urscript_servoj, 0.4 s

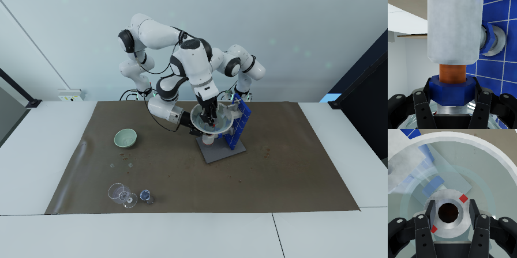R joints 32 21 6 -74 6 116 -27, 579 75 309, 18 32 -93, 90 -44 2, 50. L joints -61 50 4 -57 65 64 62, 572 76 228, 33 93 -18, -94 33 -2, 60. Camera 1044 -33 878, -59 3 -81, 2 100 2
servoj([0.5520, 0.3692, 0.1061, -1.2959, 0.1002, 2.0228, -0.4693]) # right
rq_move(109) # right
servoj([-1.0615, 0.8758, 0.0779, -0.9973, 1.1308, 1.1099, 1.0844]) # left
rq_move(80) # left

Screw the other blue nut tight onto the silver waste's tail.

servoj([0.5477, 0.3545, 0.1077, -1.3763, 0.1105, 2.0576, -0.4757]) # right
servoj([-1.0603, 0.8813, 0.0764, -0.9949, 1.1315, 1.1086, 1.0790]) # left
rq_move(178) # left
